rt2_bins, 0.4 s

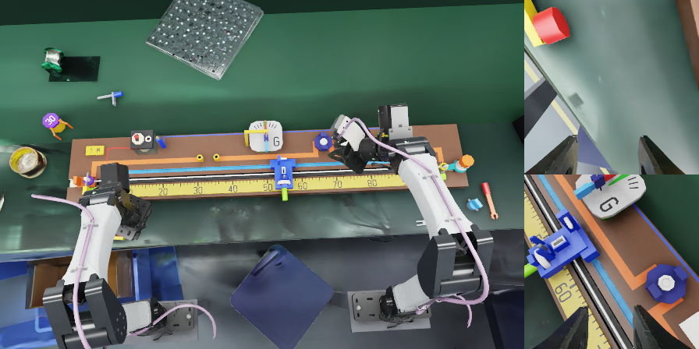R 395 -179 162, 27 62 -73, 83 -53 -14, 27. L 245 343 82, -3 1 -100, 90 -44 -4, 36. Camera 81 24 1084, 27 -1 -96, -5 -100 0

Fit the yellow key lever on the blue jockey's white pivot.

0 128 128 128 128 128 128 176 122 165 125 122 130 152 153
